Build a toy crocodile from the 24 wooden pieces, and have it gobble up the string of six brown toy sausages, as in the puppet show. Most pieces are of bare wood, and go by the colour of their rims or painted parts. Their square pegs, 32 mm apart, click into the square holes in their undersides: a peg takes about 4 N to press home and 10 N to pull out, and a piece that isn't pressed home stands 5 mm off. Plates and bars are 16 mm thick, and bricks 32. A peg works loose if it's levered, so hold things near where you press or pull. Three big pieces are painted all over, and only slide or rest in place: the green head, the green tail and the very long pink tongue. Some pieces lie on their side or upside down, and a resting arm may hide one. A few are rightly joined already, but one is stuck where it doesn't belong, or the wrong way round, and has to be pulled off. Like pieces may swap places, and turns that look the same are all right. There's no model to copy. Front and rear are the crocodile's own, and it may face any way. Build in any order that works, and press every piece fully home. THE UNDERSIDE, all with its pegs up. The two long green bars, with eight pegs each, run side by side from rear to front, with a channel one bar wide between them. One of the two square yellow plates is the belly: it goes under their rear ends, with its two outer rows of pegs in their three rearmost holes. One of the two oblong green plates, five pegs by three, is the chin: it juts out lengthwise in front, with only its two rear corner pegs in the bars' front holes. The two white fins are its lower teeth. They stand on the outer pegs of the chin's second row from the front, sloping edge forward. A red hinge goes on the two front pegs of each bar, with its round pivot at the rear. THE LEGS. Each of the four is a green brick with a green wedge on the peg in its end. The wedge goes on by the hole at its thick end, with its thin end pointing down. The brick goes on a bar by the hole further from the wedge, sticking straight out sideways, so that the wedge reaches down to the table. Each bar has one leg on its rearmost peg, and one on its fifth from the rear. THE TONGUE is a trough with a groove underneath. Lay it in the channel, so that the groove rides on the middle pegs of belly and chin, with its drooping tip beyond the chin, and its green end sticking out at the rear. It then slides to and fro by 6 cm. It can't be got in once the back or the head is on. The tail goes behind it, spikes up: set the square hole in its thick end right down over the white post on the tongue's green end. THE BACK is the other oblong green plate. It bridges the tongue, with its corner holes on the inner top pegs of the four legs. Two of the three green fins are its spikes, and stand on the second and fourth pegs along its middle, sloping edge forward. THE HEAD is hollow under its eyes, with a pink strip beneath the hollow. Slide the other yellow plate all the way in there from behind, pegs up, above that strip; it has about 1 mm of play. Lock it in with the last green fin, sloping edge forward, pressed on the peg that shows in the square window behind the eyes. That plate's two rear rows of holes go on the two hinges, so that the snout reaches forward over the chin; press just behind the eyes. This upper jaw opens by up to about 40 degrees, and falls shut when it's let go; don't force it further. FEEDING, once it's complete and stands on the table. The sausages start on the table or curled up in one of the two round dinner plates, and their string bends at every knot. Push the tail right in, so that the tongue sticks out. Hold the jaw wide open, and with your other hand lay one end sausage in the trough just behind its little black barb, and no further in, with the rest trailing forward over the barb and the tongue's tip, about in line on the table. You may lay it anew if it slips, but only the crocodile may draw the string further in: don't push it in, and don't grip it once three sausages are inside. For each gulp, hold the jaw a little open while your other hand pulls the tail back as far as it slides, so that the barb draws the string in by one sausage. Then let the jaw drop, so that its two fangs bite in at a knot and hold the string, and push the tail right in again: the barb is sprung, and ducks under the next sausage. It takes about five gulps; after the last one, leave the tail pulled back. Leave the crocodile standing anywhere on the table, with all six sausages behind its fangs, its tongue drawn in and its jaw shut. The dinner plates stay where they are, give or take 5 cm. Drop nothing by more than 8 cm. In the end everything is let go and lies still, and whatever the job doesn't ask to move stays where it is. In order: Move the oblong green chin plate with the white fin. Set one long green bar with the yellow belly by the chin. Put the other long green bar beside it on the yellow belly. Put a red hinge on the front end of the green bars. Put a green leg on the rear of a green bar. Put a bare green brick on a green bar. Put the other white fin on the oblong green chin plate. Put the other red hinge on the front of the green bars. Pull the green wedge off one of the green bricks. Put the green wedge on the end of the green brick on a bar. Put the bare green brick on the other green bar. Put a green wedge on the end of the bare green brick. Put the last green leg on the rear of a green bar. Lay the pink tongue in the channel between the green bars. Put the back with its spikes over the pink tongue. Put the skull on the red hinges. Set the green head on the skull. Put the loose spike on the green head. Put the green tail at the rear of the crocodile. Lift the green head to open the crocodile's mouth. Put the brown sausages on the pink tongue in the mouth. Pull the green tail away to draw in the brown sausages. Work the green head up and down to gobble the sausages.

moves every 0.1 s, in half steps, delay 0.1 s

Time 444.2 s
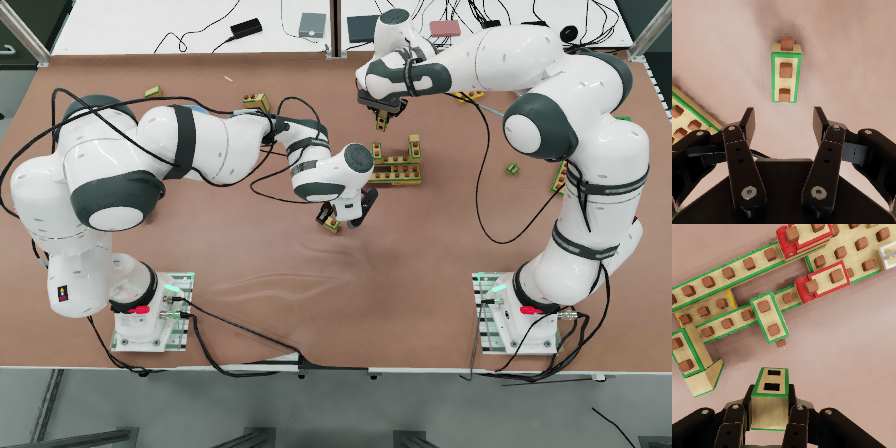C565 R533739454502600499407503537032e594623362 L488751378477597513450499414057e410620334

R481494521508496501490
R481494521507496503490
R481492521507496503490
R482494517507496503490
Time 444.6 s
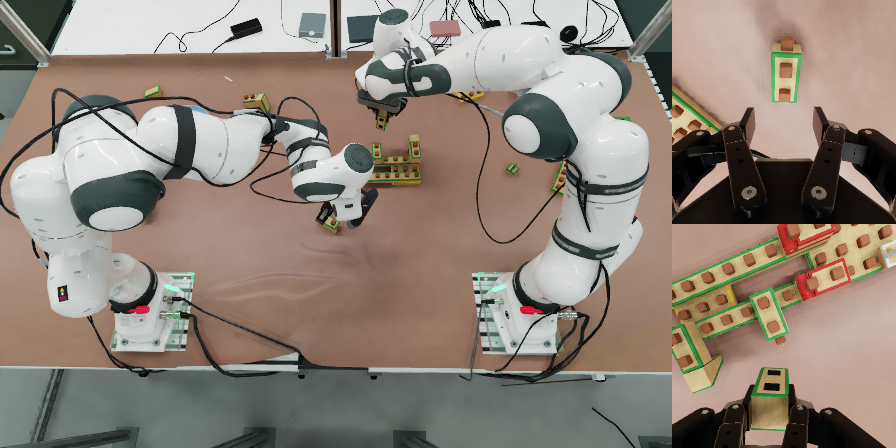C565 R533739455502600501407502536032e593624362 L488751378477597513450499414057e410620334

R487496510
R490500503
hold
hold
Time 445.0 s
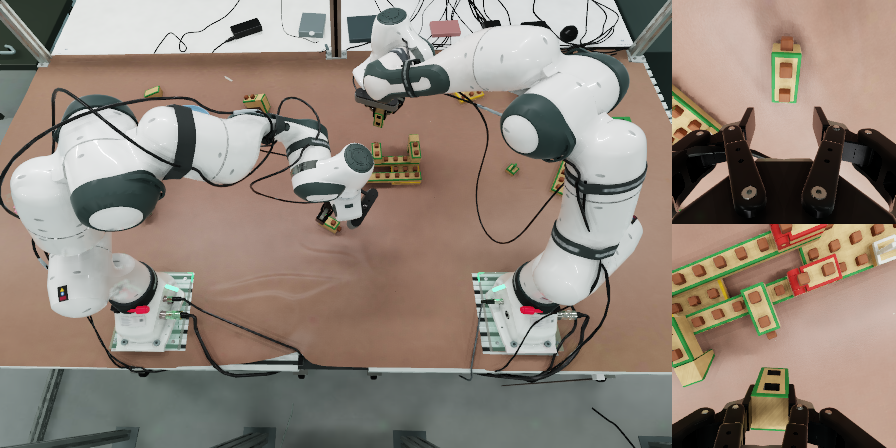C565 R531739457501600503406500534032e593624362 L488751378477597513450499414057e410620334

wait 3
L508500511504506499500e504502501
L530502540510524501500e518514501
L560502580523550505500e539530503
L596502622536578511500e561552503
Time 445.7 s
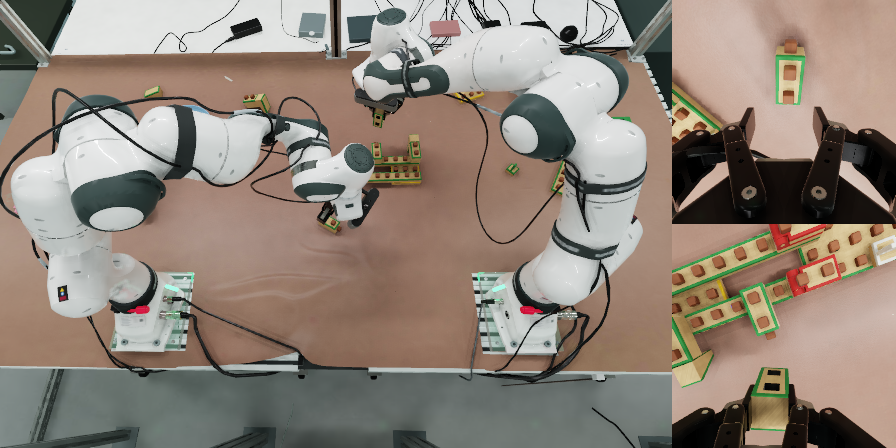C565 R531739457501600503406500534032e593624362 L491751381480596517443503418057e412621334

L628500647547600518500e579572503
L651498654554612527500e591588497
L662492643557616534500e592596493
L658486619558608538500e585596490
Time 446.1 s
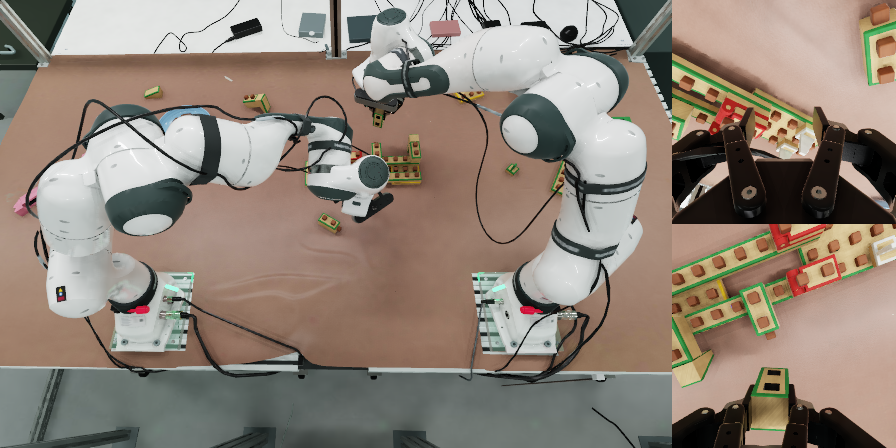C565 R531739457501600503406500534032e593624362 L510750401489587548410512459057e420629334

L640482591552592537500e571586488
L606480564541568531500e551564489
L565482543527542520500e531540492
L535480531518524512500
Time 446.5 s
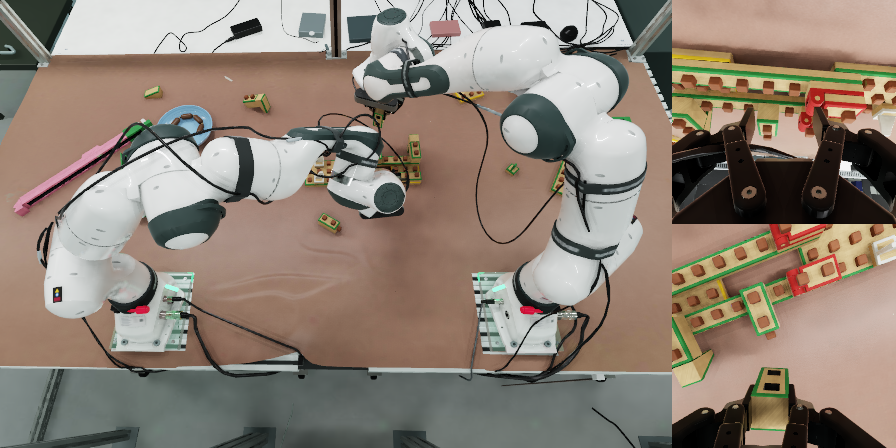C565 R531739457501600503406500534032e593624362 L527750409499576566400503496057e429639334

L518480526513514508500
L509480523511512507500
L507482519509510507500
L505484518509510505500
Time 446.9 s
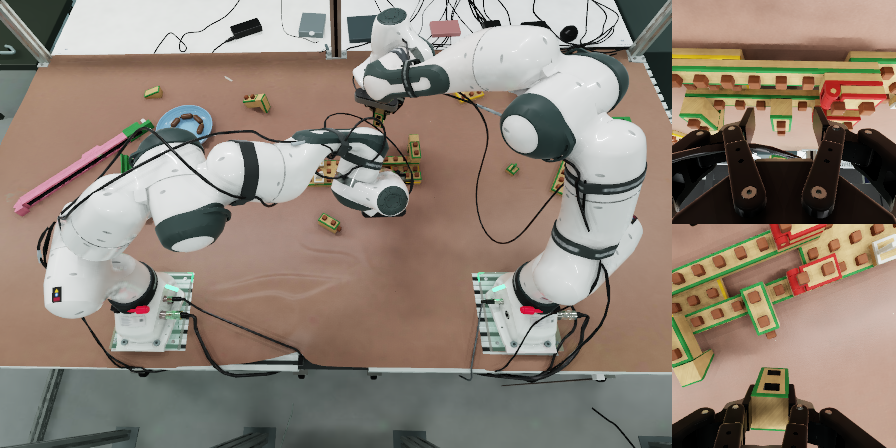C565 R531739457501600503406500535032e593624363 L528749411501574567400502499057e430641333

L504488512507506505500
L503494508505504503500
hold
hold
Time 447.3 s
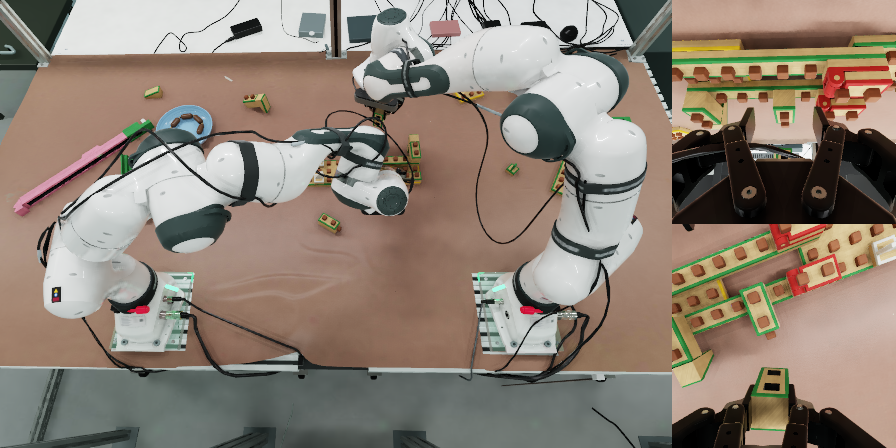C565 R531739457501600503406500534032e593624363 L529748412501572569400500502057e430641333

hold
hold
R502518498 L498504502500500500460
R502540498 L499506504500500500460
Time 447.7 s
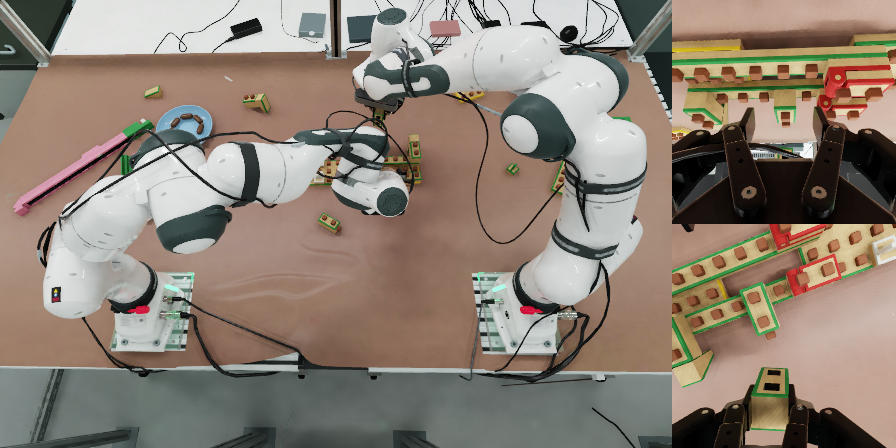C565 R531739457501600503406500534032e593624363 L529748413501572570400499502056e430641333

R501558496 L499508504500500500460
R501572496 L501510506500500498460
R502578498 L501510506500500498474
R500578498 L503510506500500498485
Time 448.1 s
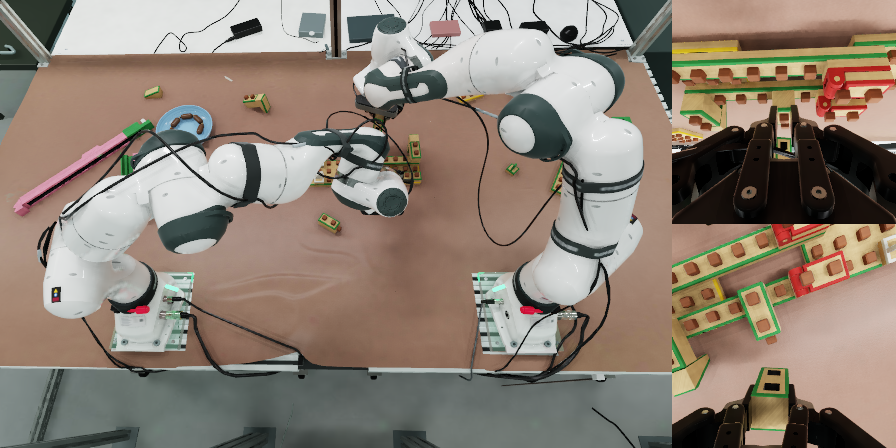C565 R531747456501600503406500534032e592626364 L529749413501572570400499503002e431642333

R500576498 L503512506
R500574498 L503512506
R499564494 L504522512
R499556490 L505534518
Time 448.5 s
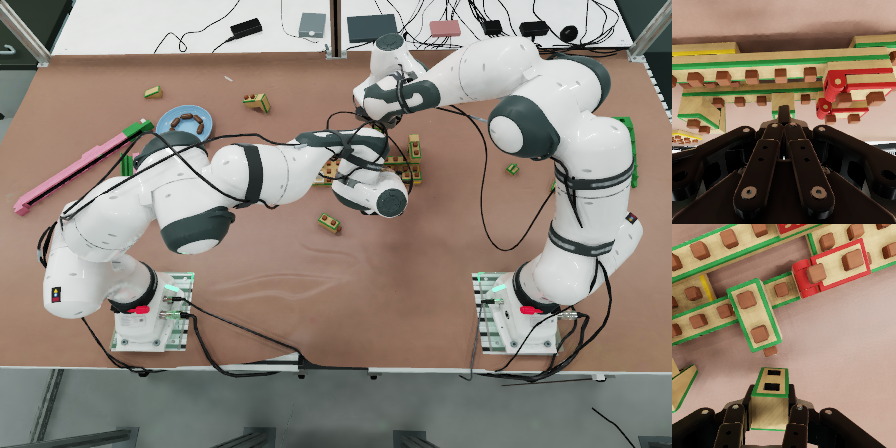C565 R531757455501600503406500534032e590630367 L528751414501571570400498503000e431643333

R500540486 L503542522
R499528482 L504550526
R500516486 L505542520
R501510490 L506532513497498494500
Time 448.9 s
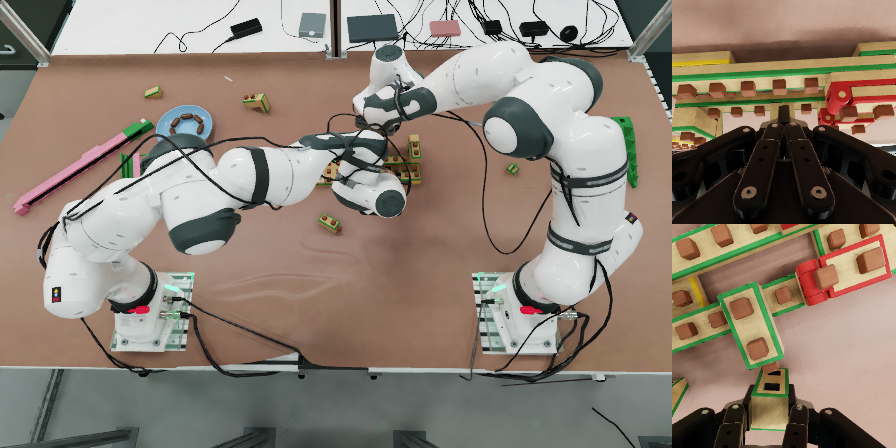C565 R531762453501600503406500533032e589631368 L528757417500571570400497504000e433646334

R501506496 L507522507497496494500
R502504498 L507516503499496494500
R502502498 L502522498497496494500
R504502497 L497530494495496495500
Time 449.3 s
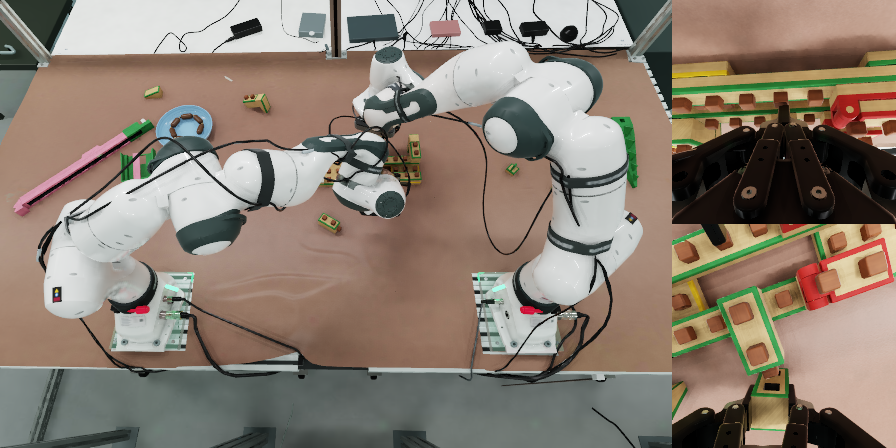C565 R531762453501600503406500534032e589631368 L529759418500571570400497504000e434649335

R504502497 L493536491493494495500
R502502498 L490542489491494495500
L488548488491494495500
L488548488491494495500
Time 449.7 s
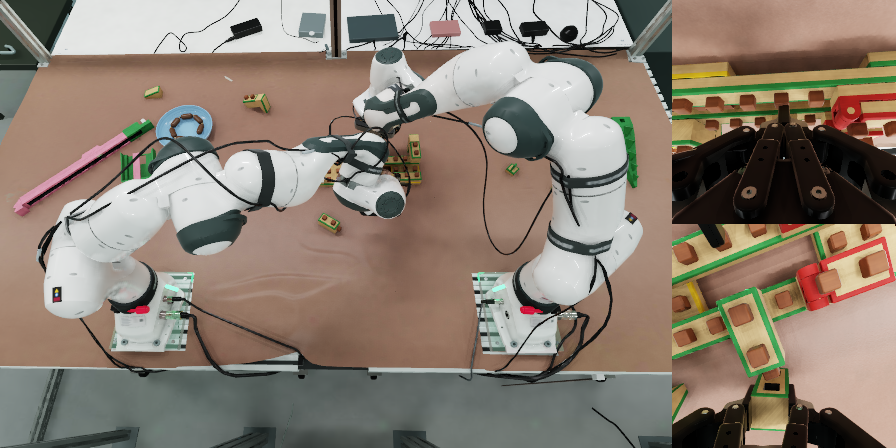C565 R531763452501600503406500535032e588631368 L529759418500571570400497504000e434649335

L488554486489494495500
L486560484490494497500
L485566482488494498500
L483570480488494498500
L483570480488494498500
L483570480488494498500
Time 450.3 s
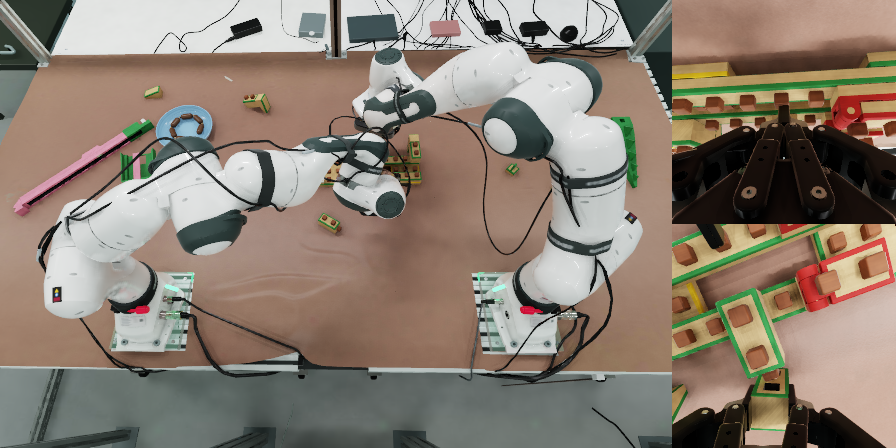C565 R531763452501600503406500535032e588631367 L529759418500571570400497504000e434649335

L483570480488494498500
L483570480488494498500
L483570480488494498500
L483570480488494498500
L483570480488494498500
L483570480488494498500
R501504494 L483570480488494498500
R501508490500502500490 L483570480488494498500
R500508484 L483570480488494498500
R501506482 L483570480488494498500
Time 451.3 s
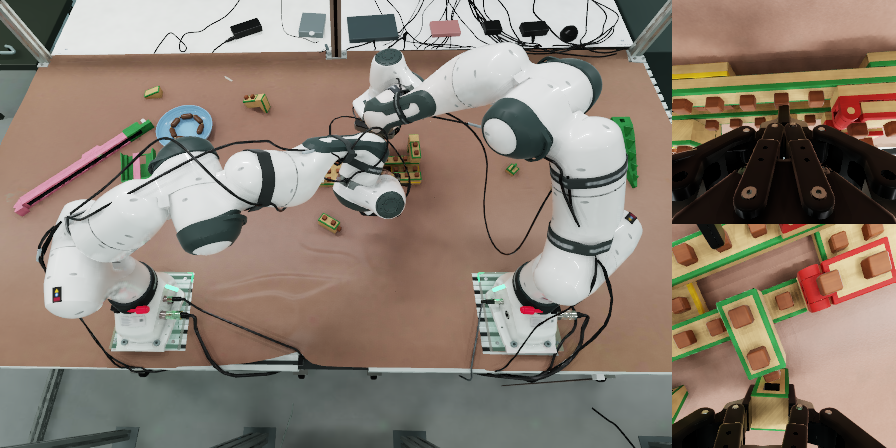C565 R531763452501600503406500535032e588631367 L529759418500571570400497504000e434649335

R501504478 L483570480488494498500
R501506476 L483570480488494498500
R501506476 L483570480488494498500
R501506478 L483570480488494498500
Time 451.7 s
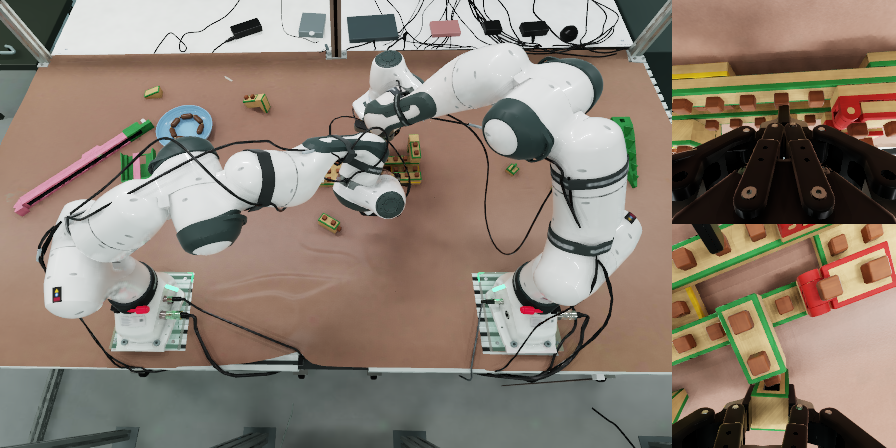C565 R531763451501600504406499535032e588631367 L529759418500571570400497504000e434649335

R497506480 L483570480488494498500
R494506483 L483570480488494498500
R490506485 L483570480488494498500
R486506488 L483570480488494498500
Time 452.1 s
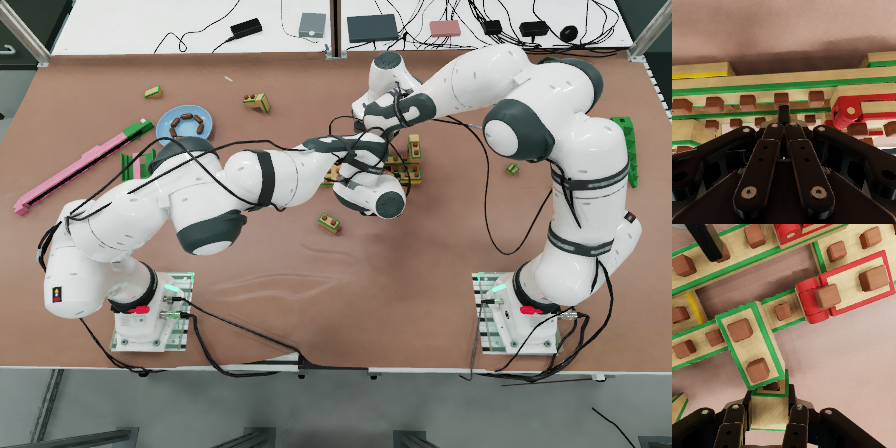C565 R530763450501600504406500535032e588630366 L529759418500571570400497504000e434649335

R482506488 L483570480488494498500
R476506489 L483570480488494498500
R476506489 L483570480488494498500
R476506489 L483570480488494498500
R476506485496484499490 L483570480488494498500
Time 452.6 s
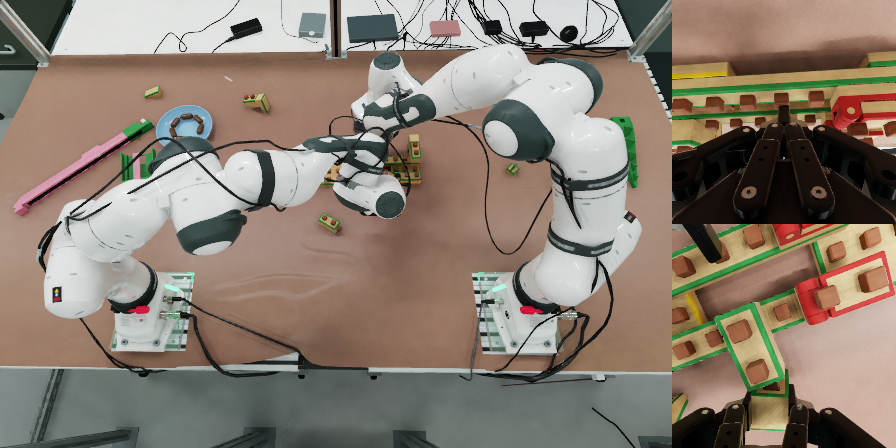C565 R530763450501600504406500535032e588630366 L529759418500571570400497504000e434649335

R473506484496470499490 L483570480488494498500
R473506482496456501490 L483570480488494498500
R473506480496448501490 L483570480488494498500
R476506475494448503490 L483570480488494498500
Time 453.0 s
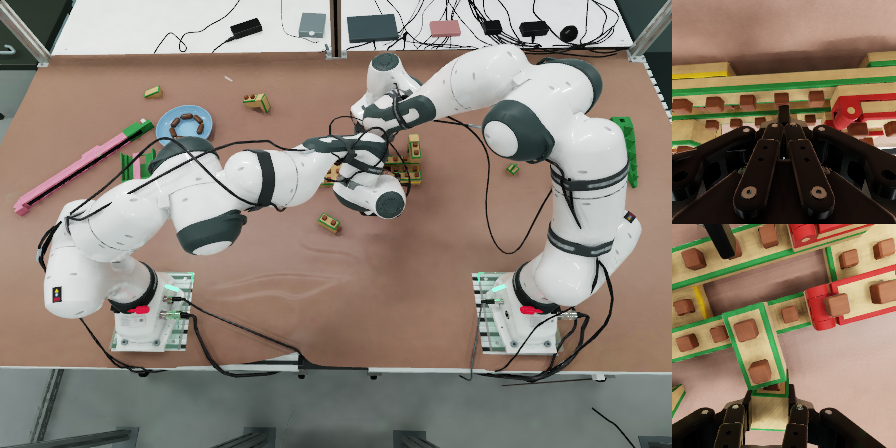C565 R530763450502600506402501520032e588630366 L529759418500571570400497504000e434649335

R480506473494448503490 L483570480488494498500
R486504470492458503490 L483570480488494498500
R491504467492468503490 L483570480488494498500
R494502471494484503490 L483570480488494498500
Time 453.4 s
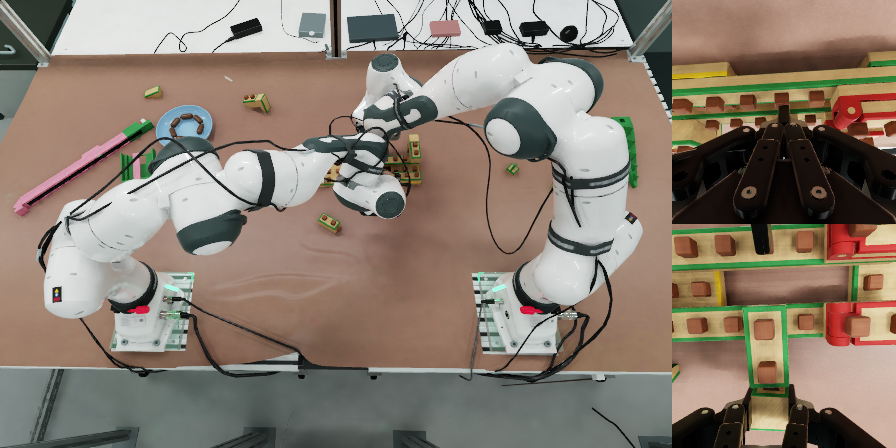C565 R529763449502600505400502500032e589630367 L529759418500571570400497504000e434649335

R496500474494494503490 L483570480488494498500
R497500476494498503490 L483570480488494498500
R497500476494498503490 L483570480488494498500
R497500476494498503490 L483570480488494498500
R497500476494498503490 L483570480488494498500
R497500476494498503490 L483570480488494498500
R497500476494498503490 L483570480488494498500
R497500476494498503490 L483570480488494498500
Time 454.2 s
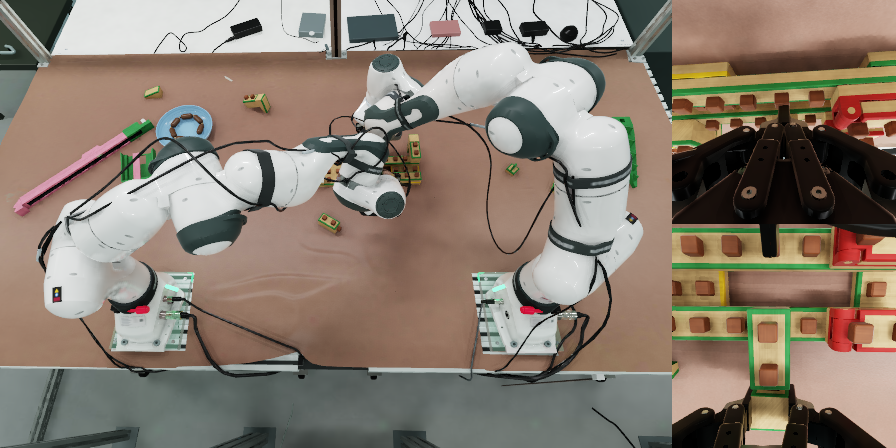C565 R529763449501600506400501499032e589630367 L529759418500571570400497504000e434649335

R497500478494498501490 L483570480488494498500
R497500478494498501490 L483570480488494498500
R497500480 L483570480488494498500
R497500480 L483570480488494498500
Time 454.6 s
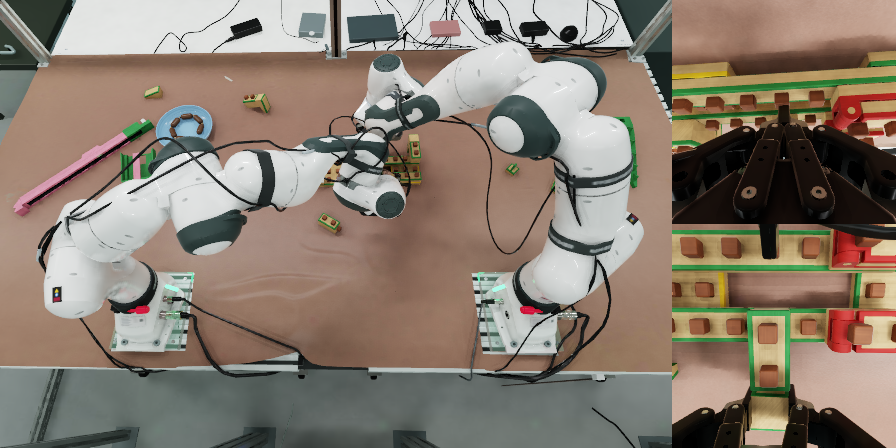C565 R529763449501600505400501499032e590630367 L529759418500571570400497504000e434649335

R498502472494496501490 L483570480488494498500
R501502465494496501490 L483570480488494498500
R501502465494496501490e512490496 L483570480488494498500e506520513
R499502466494496501490e516490500 L483570480488494498500e506520513
R499502468494496499490e519492505 L483570480488494498500e506520513
R501506462494504499490 L483570480488494498500
